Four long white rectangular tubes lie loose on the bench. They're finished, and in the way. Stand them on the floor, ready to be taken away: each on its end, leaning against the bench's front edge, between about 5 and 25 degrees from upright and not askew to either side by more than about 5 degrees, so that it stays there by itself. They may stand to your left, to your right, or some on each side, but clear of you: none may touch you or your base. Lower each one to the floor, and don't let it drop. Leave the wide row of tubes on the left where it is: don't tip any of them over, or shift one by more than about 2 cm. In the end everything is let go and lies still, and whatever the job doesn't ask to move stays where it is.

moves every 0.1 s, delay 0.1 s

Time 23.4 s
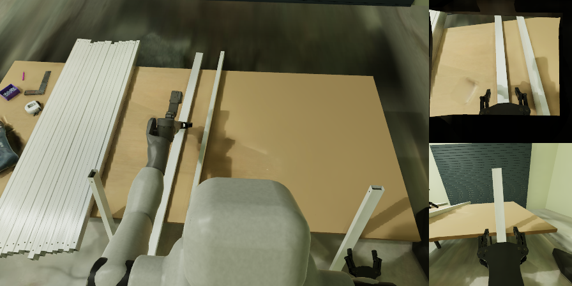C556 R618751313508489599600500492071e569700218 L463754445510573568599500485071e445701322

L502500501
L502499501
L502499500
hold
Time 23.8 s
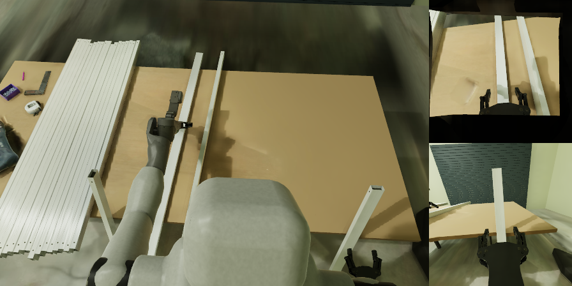C556 R618751313508489599600500492071e569700218 L463754445510573567599500485071e445700323

hold
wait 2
L500513503
L500525507
L499526504
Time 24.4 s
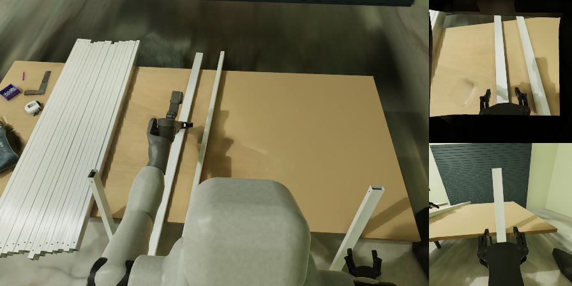C556 R618751313508489599600500492071e569700218 L464756446511573568599500485071e446700323

L499519502
L500510501500500500460
L500503500500500500460
L500499501500500500460
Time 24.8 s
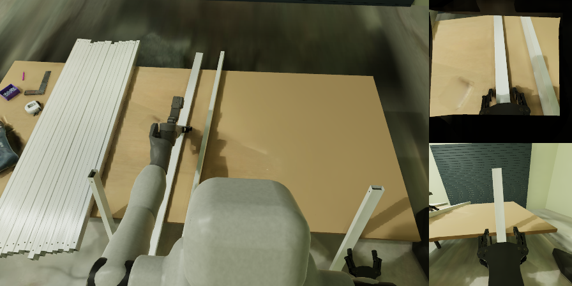C556 R618751313508489599600500492071e569700218 L463763447510573567599500485049e447698325

L500499501500500500460
L500499501500500500464
L500499501500500500464
L500499501500500500464
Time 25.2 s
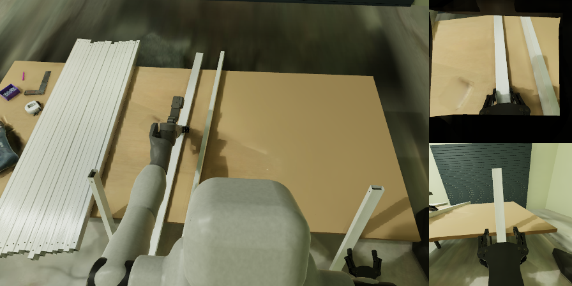C556 R618751313508489599600500492071e569700218 L464763447511573567599500485036e447698325

L497495491
L493491481
L487493472
L484496468501500500490
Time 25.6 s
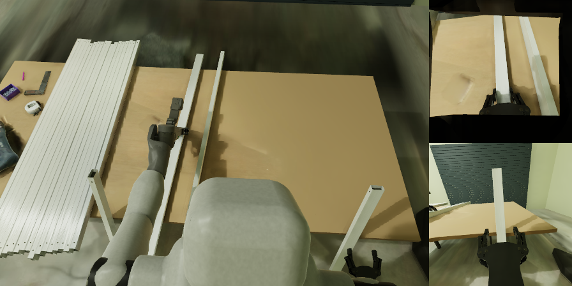C556 R618751313508489599600500492071e569700218 L463761442511574567599500484036e444702320

L486498469
L485499468
L485499467500501500490
L484500468
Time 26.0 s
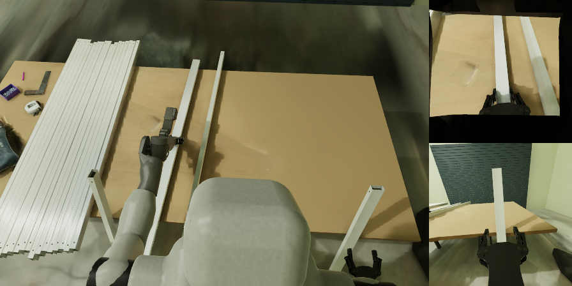C556 R618751313508489599600500492071e569700218 L458760429512573567599500483036e438710307

L484499468
L486499467
L485500468
L485500468
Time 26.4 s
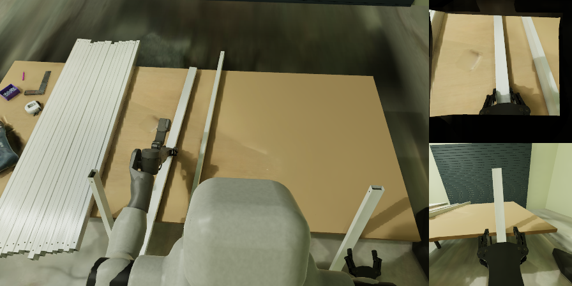C556 R618751313508489599600500492071e569700218 L453760416512573567598499482036e432713294

L484499466
L485499468500501501490e481499468
L485500468e480496468
L484499467
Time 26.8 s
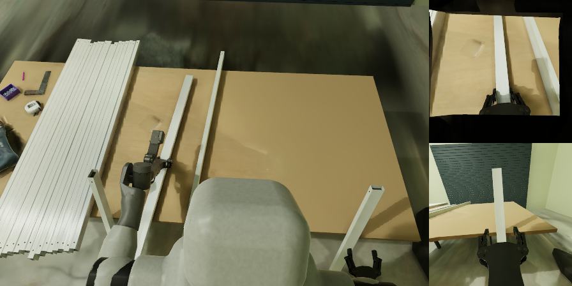C556 R618751313508489599600500492071e569700218 L448760403513574566598499482036e426714282

L486500468
L485500468
L485499466
L485500467500501500490
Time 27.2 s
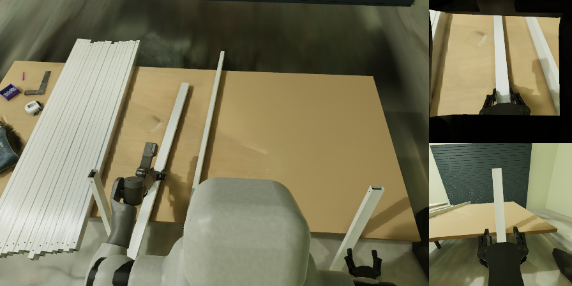C556 R618751313508489599600500492071e569700218 L443760390513574567598500481036e421712269

L486501468
L484501466
L485502467
L488505476
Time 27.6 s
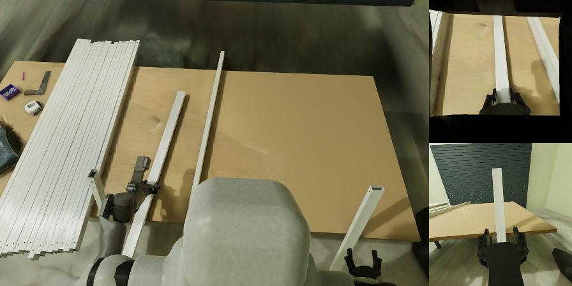C556 R618751313508489599600500492071e569700218 L438761377514573567598499480036e417708256

L491507483
L495504491501500501527
L496500497501500501527
L497499501500500500523
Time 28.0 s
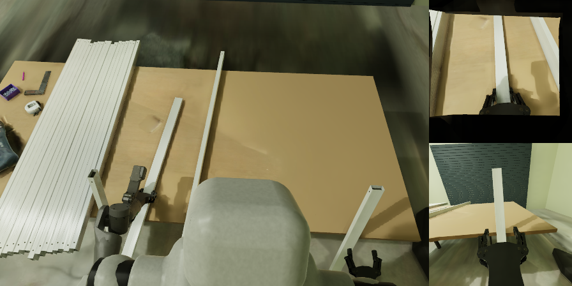C556 R618751313508489599600500492071e569700218 L435763371514573567598500480047e416705249

L497500500500500500506
L497500500
L497500500
hold
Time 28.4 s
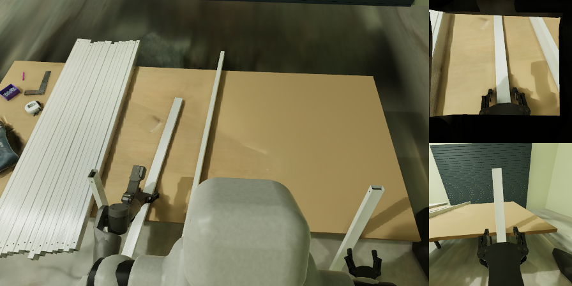C556 R618751313508489599600500492071e569700218 L435763372514573567598500480061e416705250

L501495512
L504490525
L508490536500500500500
L509495538499500500500
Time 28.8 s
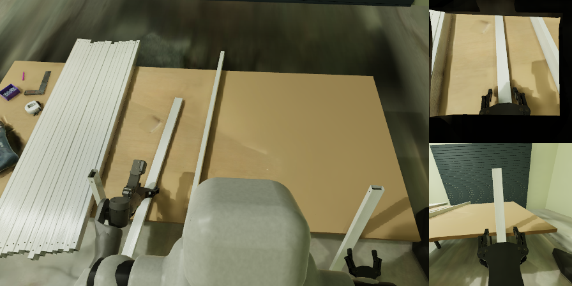C556 R618751313508489599600500492071e569700218 L435761377513574566598500481061e416707256

L509497538499501500500
L509498538498501500500e500506543
L509499538497500500500
L508498538497500501500
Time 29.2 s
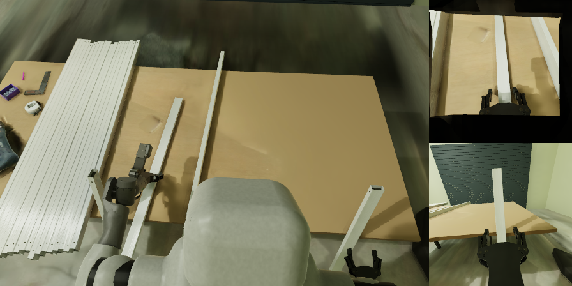C556 R618751313508489599600500492071e569700218 L438760392513576564598500480061e418710272

L509498538497501500500
L510499538496501500500
L509499538496500501500
L511498538495500501500
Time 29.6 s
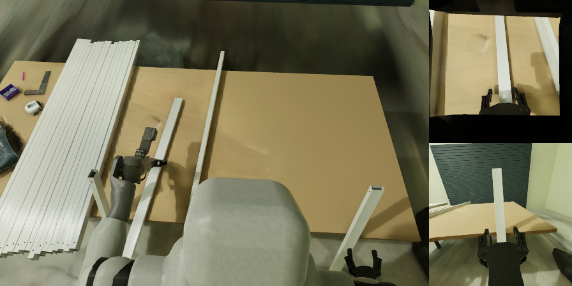C556 R618751313508489599600500492071e569700218 L441761406512580559598500480061e421710290

L510499537494500501500e507484550
L510498538494501501500e507480550
L506499537493501502500
L508499534493500501500
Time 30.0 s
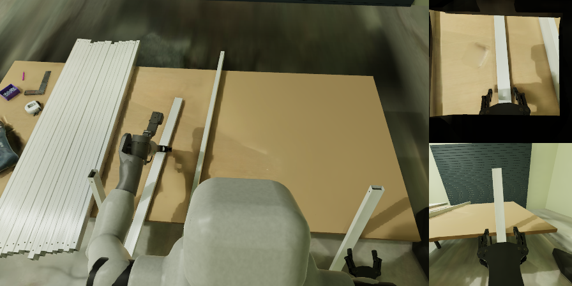C556 R618751313508489599600500492071e569700218 L444761420510585552598500480061e425704309

L508499529494500501500
L506499523496500501500
L504499515
L504501511498501500500
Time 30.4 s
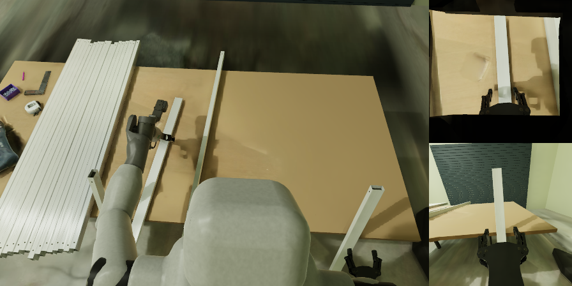C556 R618751313508489599600500492071e569700218 L446761430509588546598500481061e430696323

L504504510497501500500
L504502510497500501500
L504502508
L504502508498501500500
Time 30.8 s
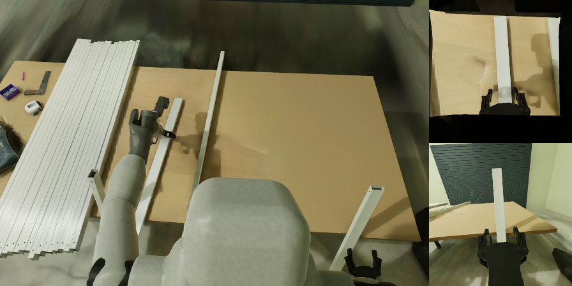C556 R618751313508489599600500492071e569700218 L447762434508590542598500481061e434691329

L503502507e506484513
L503501507499500501500
L501502506498500502500
L502501504
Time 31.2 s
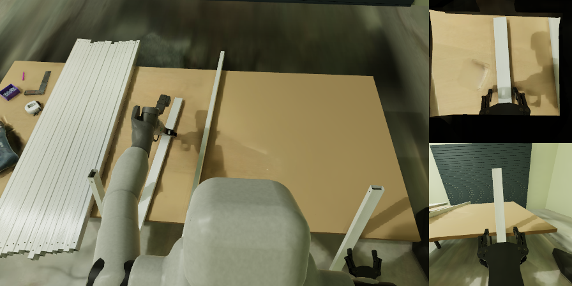C556 R618751313508489599600500492071e569700218 L447763437508591541598500481061e437686334

L502499503
hold
L503500501
L502499501
